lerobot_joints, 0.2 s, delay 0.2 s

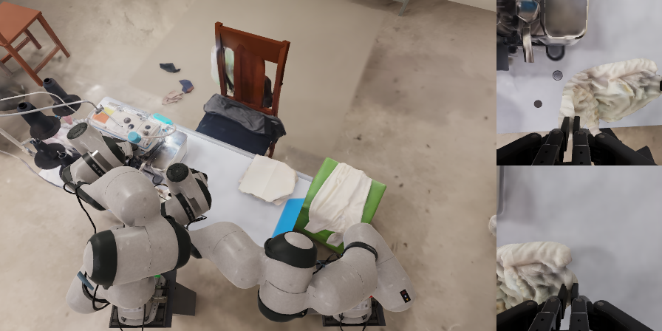R joints -66 -52 122 -99 55 128 54, 288 231 114, 7 12 -99, -33 -94 -13, 10. L joints 67 -43 -57 -155 -46 112 68, 344 429 203, -5 -14 -99, -41 -90 15, 9. Camera -145 -40 1288, 46 1 -89, -1 -100 -2
{"right_j1.pos": -66.0, "right_j2.pos": -52.4, "right_j3.pos": 121.7, "right_j4.pos": -99.1, "right_j5.pos": 55.3, "right_j6.pos": 127.7, "right_j7.pos": 53.6, "right_grip.pos": 12, "left_j1.pos": 66.6, "left_j2.pos": -43.4, "left_j3.pos": -57.2, "left_j4.pos": -155.2, "left_j5.pos": -46.5, "left_j6.pos": 112.5, "left_j7.pos": 68.4, "left_grip.pos": 10}

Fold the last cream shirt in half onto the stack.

{"right_j1.pos": -60.9, "right_j2.pos": -45.8, "right_j3.pos": 116.9, "right_j4.pos": -109.1, "right_j5.pos": 53.9, "right_j6.pos": 128.5, "right_j7.pos": 50.6, "right_grip.pos": 0, "left_j1.pos": 60.0, "left_j2.pos": -48.9, "left_j3.pos": -54.2, "left_j4.pos": -151.0, "left_j5.pos": -45.3, "left_j6.pos": 103.7, "left_j7.pos": 60.6, "left_grip.pos": 0}
